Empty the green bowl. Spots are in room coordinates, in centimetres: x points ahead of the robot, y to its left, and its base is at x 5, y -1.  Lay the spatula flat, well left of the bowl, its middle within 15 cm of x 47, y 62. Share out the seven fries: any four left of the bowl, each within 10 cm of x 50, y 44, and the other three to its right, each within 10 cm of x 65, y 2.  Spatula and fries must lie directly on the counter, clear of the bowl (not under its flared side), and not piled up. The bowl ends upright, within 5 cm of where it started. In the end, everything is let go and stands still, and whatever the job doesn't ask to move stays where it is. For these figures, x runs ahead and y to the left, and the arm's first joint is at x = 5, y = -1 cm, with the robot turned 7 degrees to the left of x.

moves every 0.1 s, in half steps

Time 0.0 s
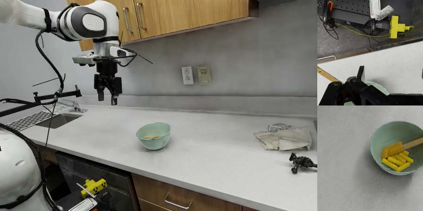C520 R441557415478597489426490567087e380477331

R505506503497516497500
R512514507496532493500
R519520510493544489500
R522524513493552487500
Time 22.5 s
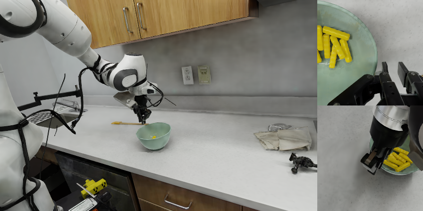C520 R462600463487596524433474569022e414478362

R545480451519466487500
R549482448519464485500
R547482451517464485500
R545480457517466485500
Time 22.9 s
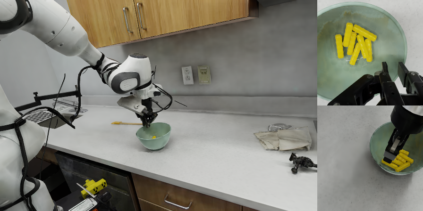C520 R468601452487595528422473556022e408477360

R536480472515474488500
R530478480514476490500
R524478490513480493500
R521478494513480495500
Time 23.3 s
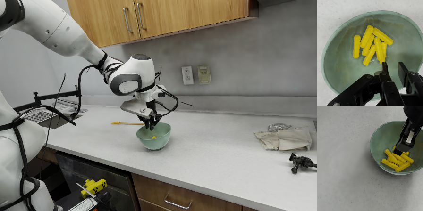C520 R472601445488595529416475548022e406476359

R520478497511482495500
R519478501511484495500
R517476504511486495500
R516476506512486497500
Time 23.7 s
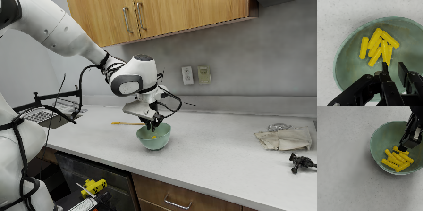C520 R474602442488595530413476543022e405476358

R516476506510486497500
R515476509510488497500
R512478513510490497500
R509478518510492497500
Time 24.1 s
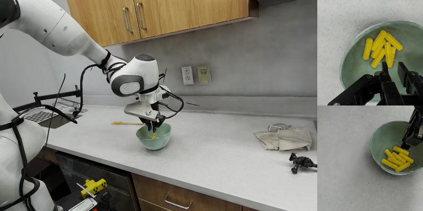C520 R475602440488594531412476540022e405476358

R507478521510494497500
R508476523510494497500
R508476523508494498500
R508476523508494498500
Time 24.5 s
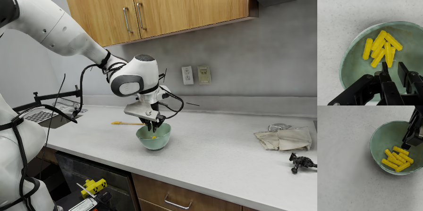C520 R475601440488594531411476539022e405476358

R508478523508496498500
R505482519506496500500
R504488515
R501494510
